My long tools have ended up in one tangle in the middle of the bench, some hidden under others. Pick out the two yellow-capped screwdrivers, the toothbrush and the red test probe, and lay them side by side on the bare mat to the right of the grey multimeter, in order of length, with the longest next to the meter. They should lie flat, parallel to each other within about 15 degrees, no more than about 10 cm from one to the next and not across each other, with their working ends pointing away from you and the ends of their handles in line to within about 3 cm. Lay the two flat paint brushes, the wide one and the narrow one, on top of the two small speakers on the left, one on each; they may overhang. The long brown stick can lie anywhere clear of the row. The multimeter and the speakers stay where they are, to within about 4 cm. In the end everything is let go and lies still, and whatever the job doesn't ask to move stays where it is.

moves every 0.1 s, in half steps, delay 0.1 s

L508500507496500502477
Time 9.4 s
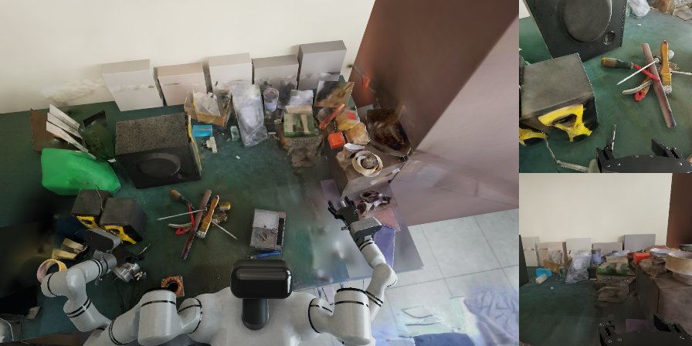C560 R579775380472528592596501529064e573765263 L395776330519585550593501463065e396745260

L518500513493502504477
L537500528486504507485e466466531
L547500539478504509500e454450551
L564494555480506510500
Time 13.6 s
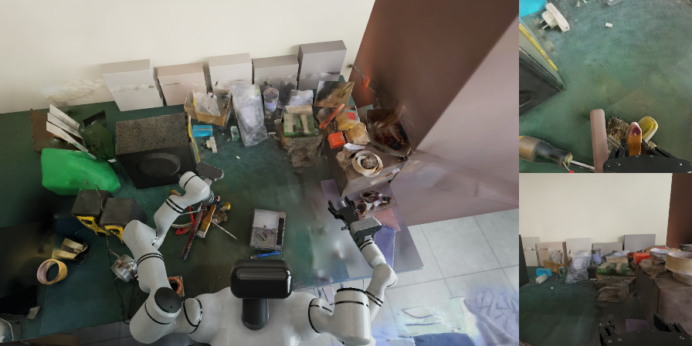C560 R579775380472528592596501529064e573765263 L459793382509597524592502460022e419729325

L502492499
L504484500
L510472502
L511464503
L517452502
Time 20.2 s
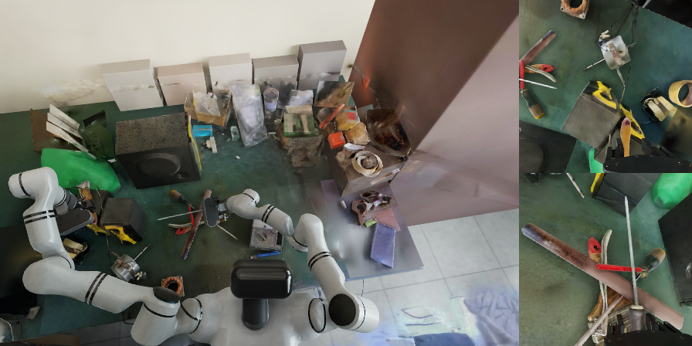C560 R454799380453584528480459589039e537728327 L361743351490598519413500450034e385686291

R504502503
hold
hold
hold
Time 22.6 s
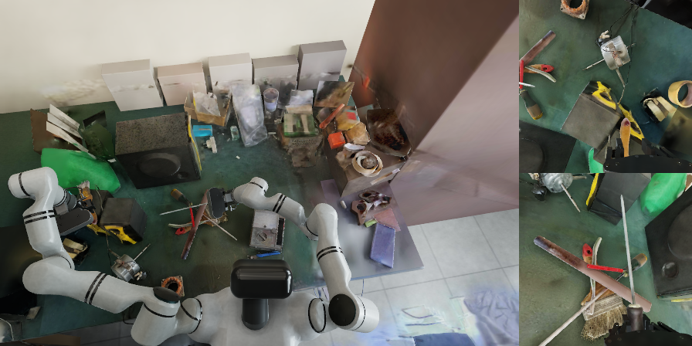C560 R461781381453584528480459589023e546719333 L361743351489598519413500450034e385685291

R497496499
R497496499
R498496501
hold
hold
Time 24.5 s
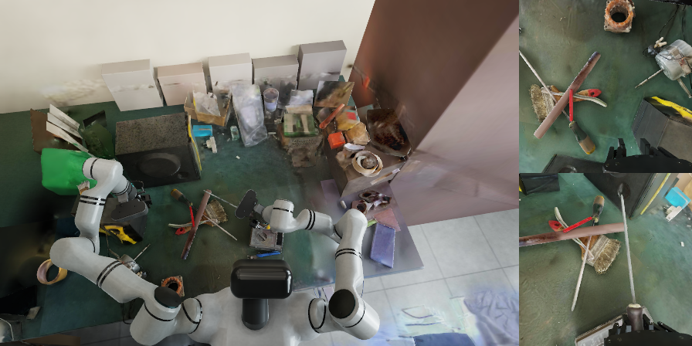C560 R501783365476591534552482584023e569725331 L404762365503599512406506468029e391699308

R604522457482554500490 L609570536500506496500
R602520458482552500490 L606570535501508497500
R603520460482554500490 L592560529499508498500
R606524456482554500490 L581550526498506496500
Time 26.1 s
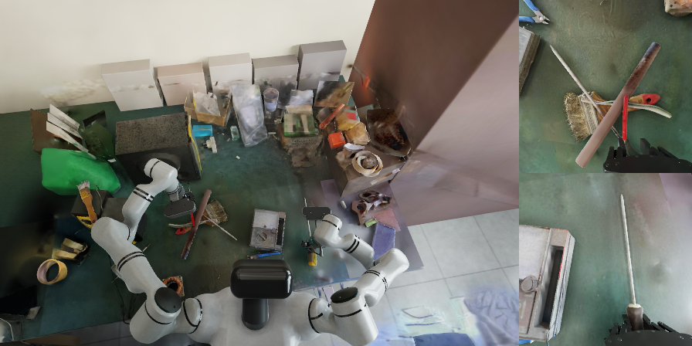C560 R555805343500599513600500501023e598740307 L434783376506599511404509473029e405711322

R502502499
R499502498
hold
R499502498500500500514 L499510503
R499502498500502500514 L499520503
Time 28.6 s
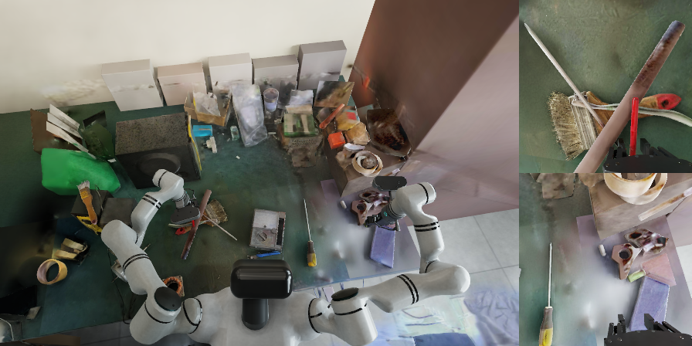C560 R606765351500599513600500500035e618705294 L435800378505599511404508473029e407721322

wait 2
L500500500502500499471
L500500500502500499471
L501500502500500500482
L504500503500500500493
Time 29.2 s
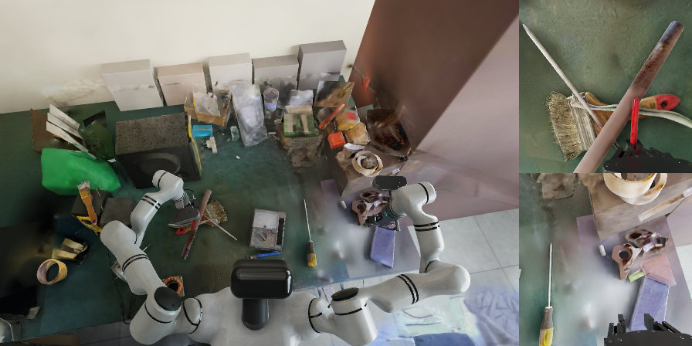C560 R606765351500599513600500500035e618705294 L434801378505599512404508473007e407721321

L504500500500500500493
L502500499500500500493
L502492499
L504484500
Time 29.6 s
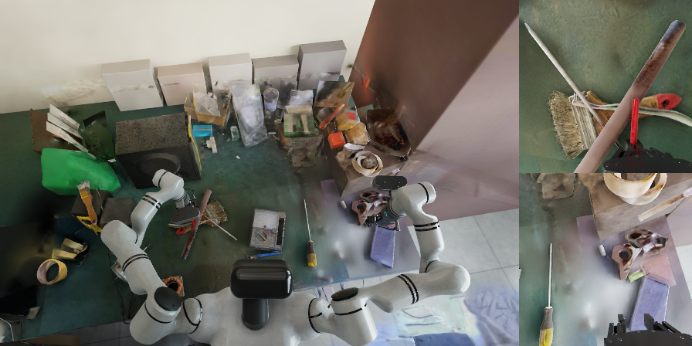C560 R606765351500599513600500500035e618705294 L435800378505599512404508473007e407720322

L512468501
L514460502
L520448503
L524442503
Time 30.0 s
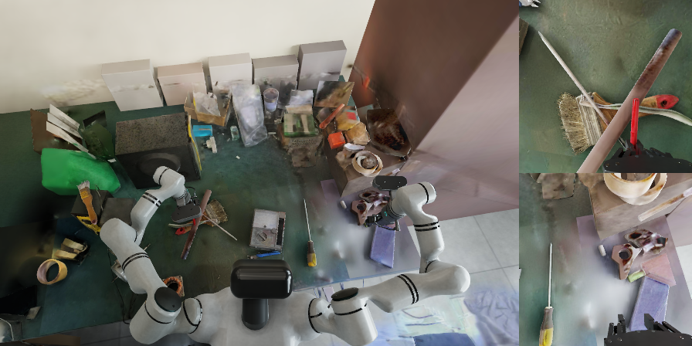C560 R606765351500599513600500500035e618705294 L437794377505599511404508472007e407718323

L524450503
L517464502
L508482503
L504492503
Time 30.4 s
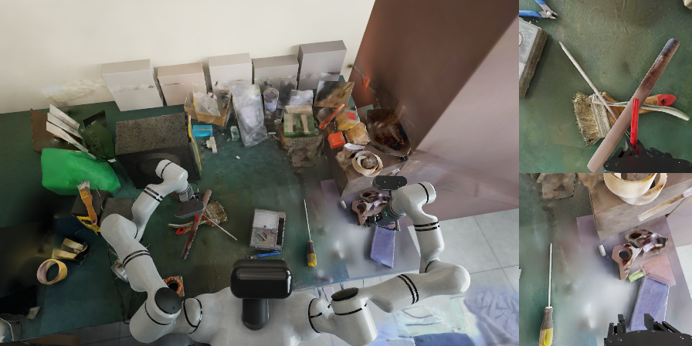C560 R606765351500599513600500500035e618705294 L441786378505599511404508473007e409714325

hold
hold
L512498498
L526498493501500497493
L553500486
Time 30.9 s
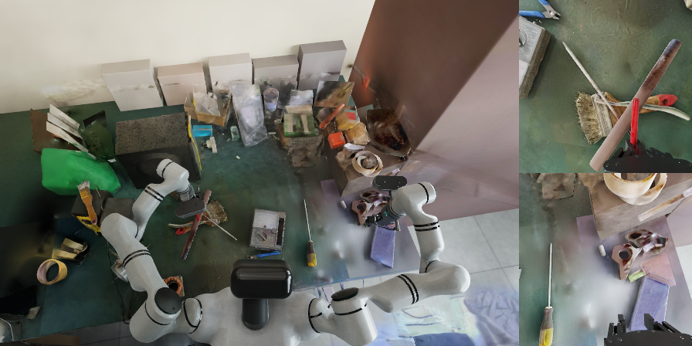C560 R606765351500599513600500500035e618705294 L442785378506599512404509472007e410714325

L570500479501502497493
L599500474502506495493
L612502469502506495493
L622502466502506495493
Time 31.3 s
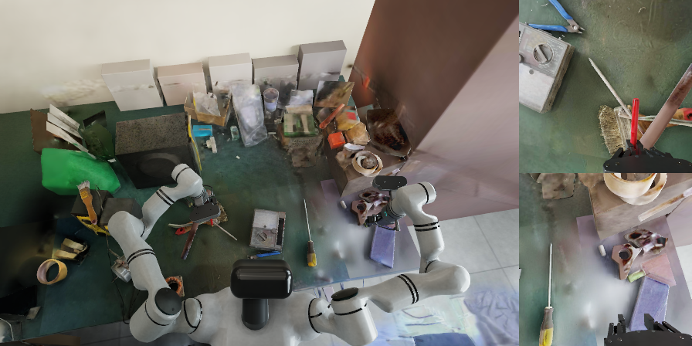C560 R606765351500599513600500500035e618705294 L458785373509599513405512473007e414715327

L624500465502506495493
L626500464501506493493
L626502464503506492493
L627504466503506489493e578524511
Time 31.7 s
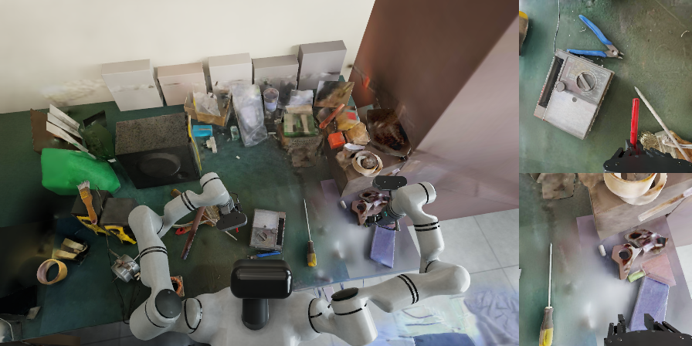C560 R606765351500599513600500500035e618705294 L482785367513598514405517474007e427718332

L628504465503508489493e580524506
L627506463503508487493
L627506463504508487493
L625508462503508485493
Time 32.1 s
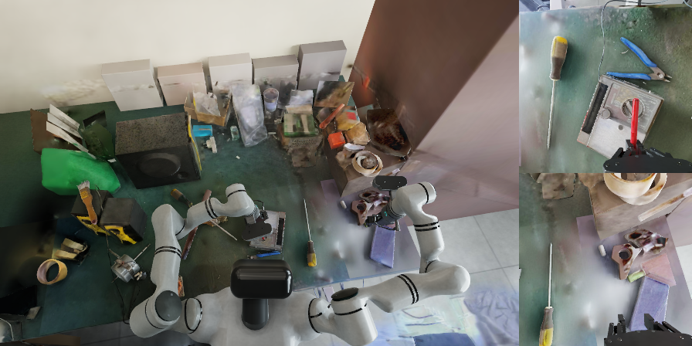C560 R606765351500599513600500500035e618705294 L507786360522596515406525478007e441722333

L626510462504510482493
L626512464506510481493
L626512462505510479493
L626514462504510478493
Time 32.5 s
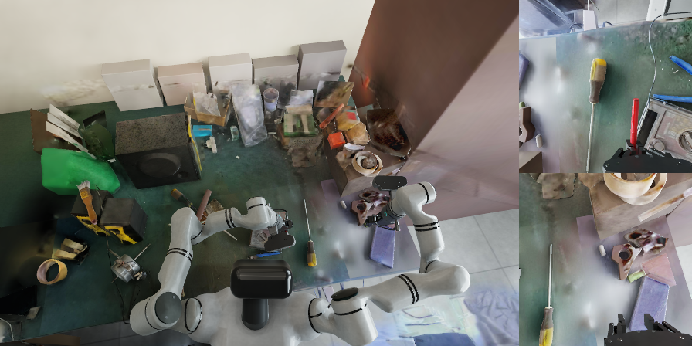C560 R606765351500599513600500500035e618705294 L532788354535592517409538485007e453725331

L624516461506510477493
L624518461506510477493
L624520461506512477493e552508478
L614524464507512478493e548502480
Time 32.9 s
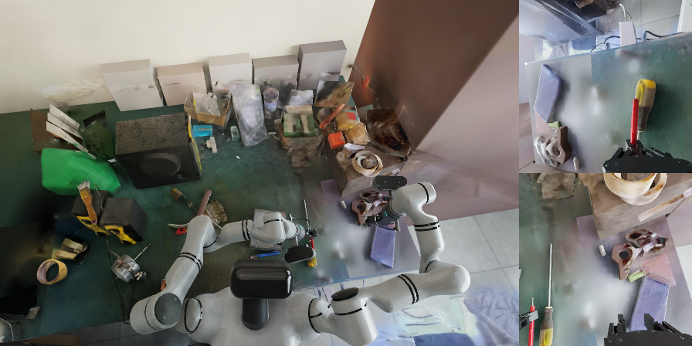C560 R606765351500599513600500500035e618705294 L557791347551584518415553492007e464730326

L606524465505510479493
L580536472503506485493
L557544475502506490493
L528542485502504495493
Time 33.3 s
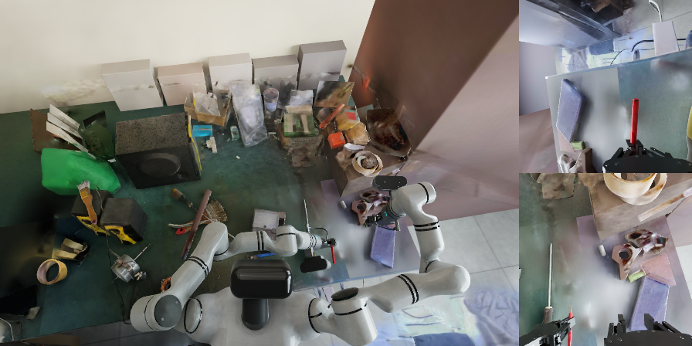C560 R606765351500599513600500500035e618705294 L576798342562577518422563499007e472731321

L512532496
L502528499
L502522499
L504510498
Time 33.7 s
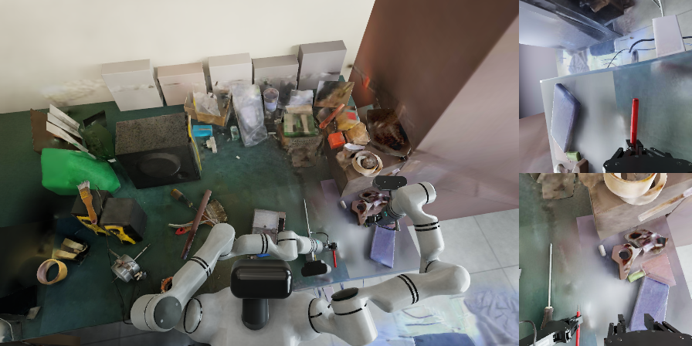C560 R606765351500599513600500500035e618705294 L578805341563575518423564500007e475729321

hold
hold
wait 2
L501502497500500500514
L501500497500500500511
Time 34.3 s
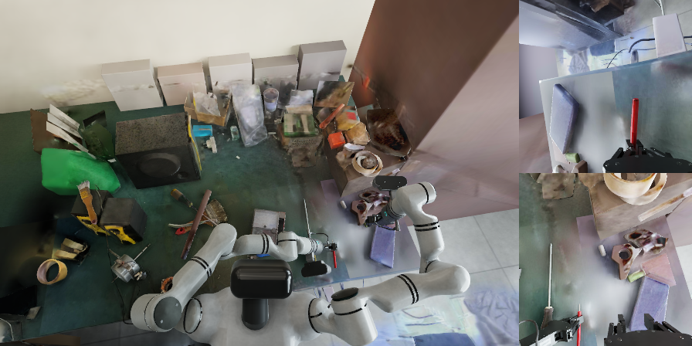C560 R606765351500599513600500500035e618705294 L578806341563575518424565500008e475728321

L500500500500500500509
hold
hold
hold
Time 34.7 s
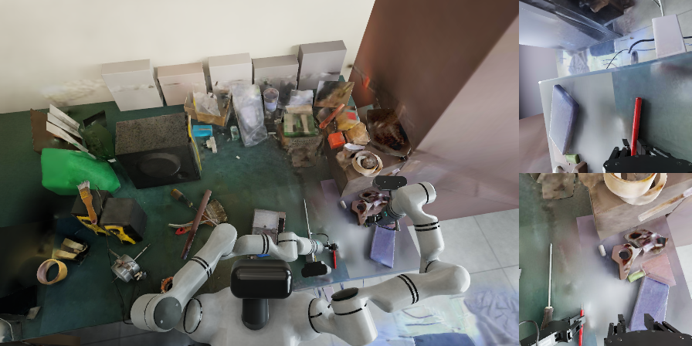C560 R606765351500599513600500500035e618705294 L578806341563575518424564500017e475728321

hold
L493490499
L485482497
L467466497
L452456498e454458542
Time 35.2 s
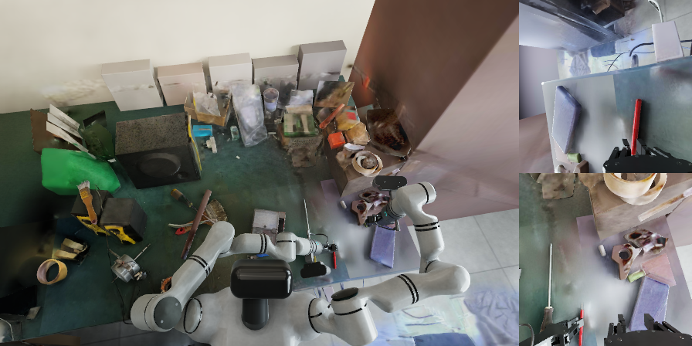C560 R606765351500599513600500500035e618705294 L577803339564575517424565500017e473726323

L424452510502502508500e439446547
L405454520505506513500
L389458528503504514500
L381464530502504517500
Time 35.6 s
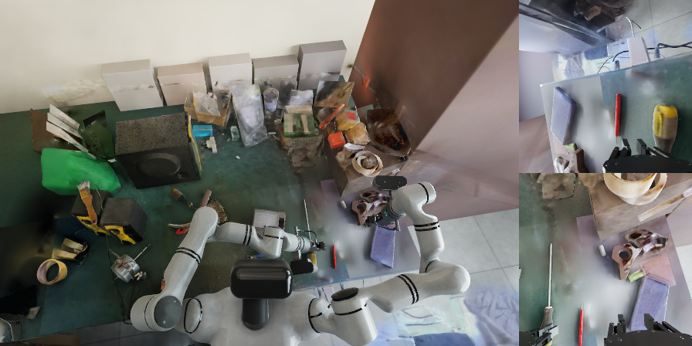C560 R606765351500599513600500500035e618705294 L561794339560579515420560503017e460718331

L375470533503504519500
L377470532503504519500
L377472532502504517500
L377472532502504517500e414472499
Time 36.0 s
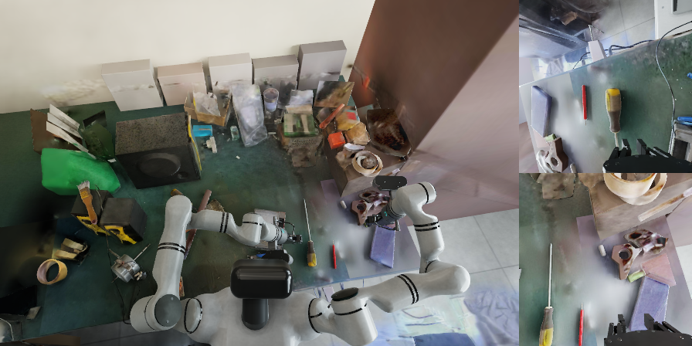C560 R606765351500599513600500500035e618705294 L537788343550585514414550508017e444708335

L376474530501504520500e418478493
L375476529501504520500
L376474526500504518500
L375476529500504518500
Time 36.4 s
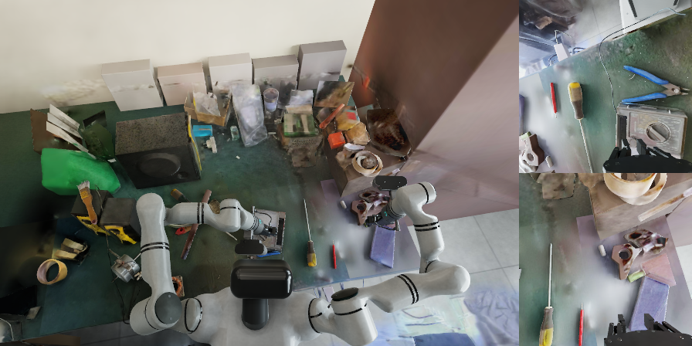C560 R606765351500599513600500500035e618705294 L513782349539591513408538513017e428701334

L375478529501504520500
L374482527501504520500
L375486524501506520500e440494470
L373492525501504520500e444502470
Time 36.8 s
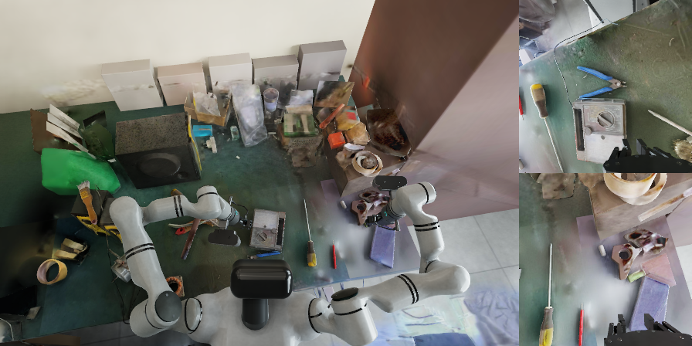C560 R606765351500599513600500500035e618705294 L488778354527595512405525519017e416695329

L373502525501504520500
L373506525501504520500
L377512523500504518500
L380520521500504518500
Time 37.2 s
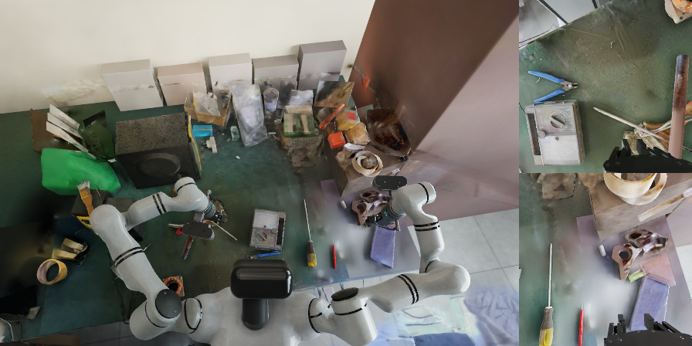C560 R606765351500599513600500500035e618705294 L463778359515598512404512524017e406695323

L396520518499504516500
L413516516500502513500e475516482
L442512510500500509500e482516487
L461512502499500507500
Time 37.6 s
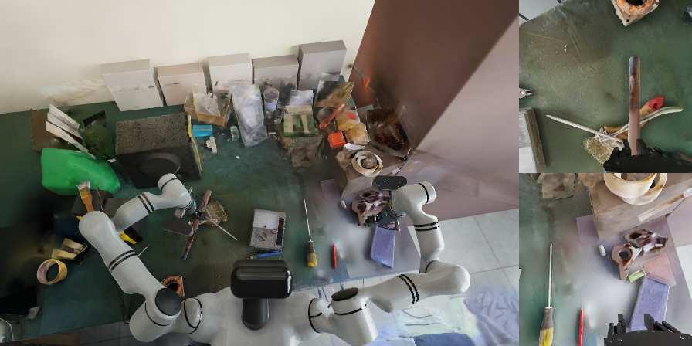C560 R606765351500599513600500500035e618705294 L444782363505599512404502527017e401695319

L482506500
L491502500
hold
hold
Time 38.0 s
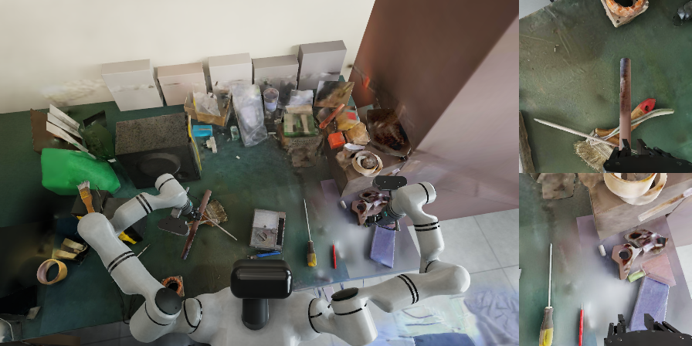C560 R606765351500599513600500500035e618705294 L441783363503599512404500527017e400696318

L495510496500500500525
L493520490498502501525
L488540481496502500517
L490554476
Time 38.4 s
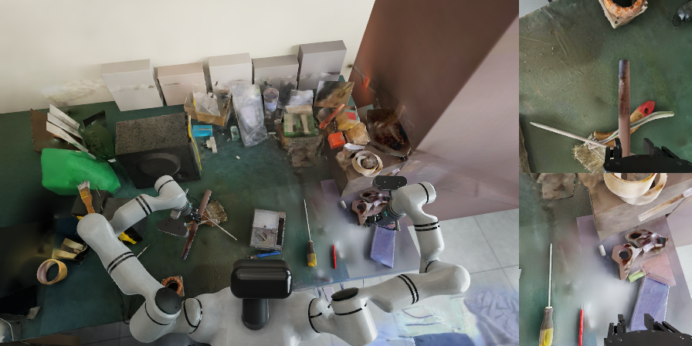C560 R606765351500599513600500500035e618705294 L440785362503599512404500528041e399698317

L492562480
L496560488498500501500
L502548495
L504536498
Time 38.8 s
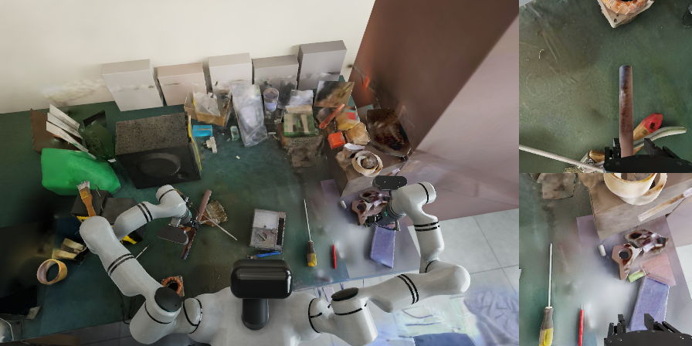C560 R606765351500599513600500500035e618705294 L438796359503599510404500528042e398703317

L503526501
L503524501
L503514501e503520501
L502506499
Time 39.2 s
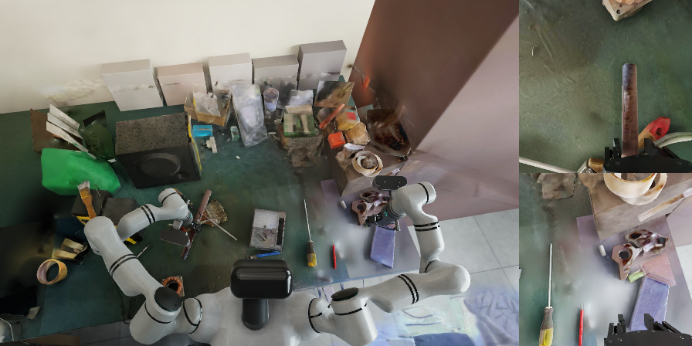C560 R606765351500599513600500500035e618705294 L439801360503599510404500528042e398706317

hold
hold
hold
hold
L502500499500500500460
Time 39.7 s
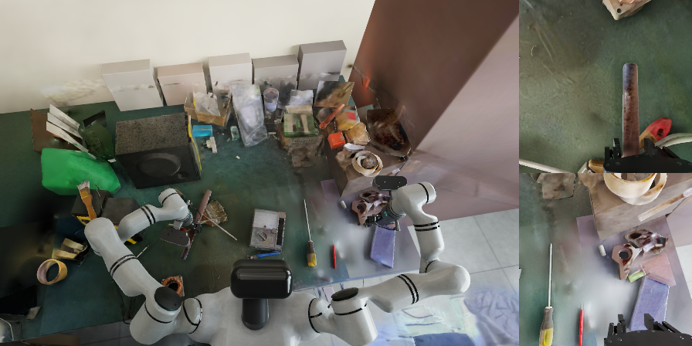C560 R606765351500599513600500500035e618705294 L439802359503599510404500528042e398708317

L500500500500500500460
L500500500500500500470
L500500500500500500479
L500500500500500500479
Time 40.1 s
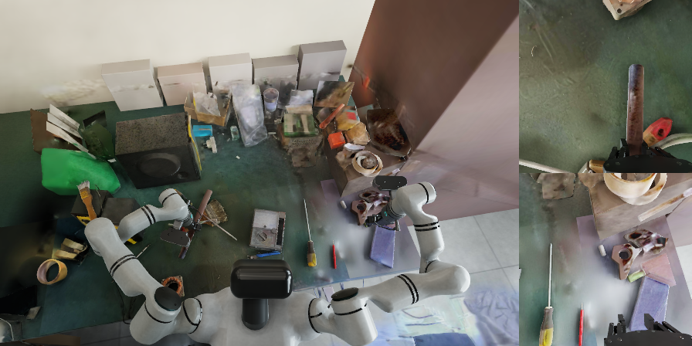C560 R606765351500599513600500500035e618705294 L439802359503599510404500528021e398708317

L500500500500500500479
L499490498
L499482494
L500468491
L501460488
